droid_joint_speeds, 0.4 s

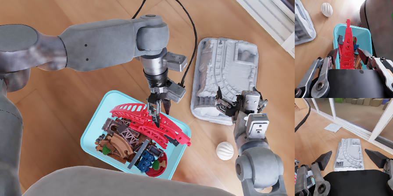R joints -90 68 22 115 20 -27 8, 429 -208 245, 81 11 -57, 14 -99 0, 101. L joints 0 -72 71 -65 -24 23 75, 312 -10 177, -56 -23 -80, -81 35 47, 62. Camera 107 4 1203, 25 4 -97, 17 -99 0

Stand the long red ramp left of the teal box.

[0.00, 0.00, 0.00, 0.00, 0.00, 0.00, 0.00, 0.00, 0.02, -0.02, 0.02, 0.01, -0.01, 0.00, -0.04, 0.91]
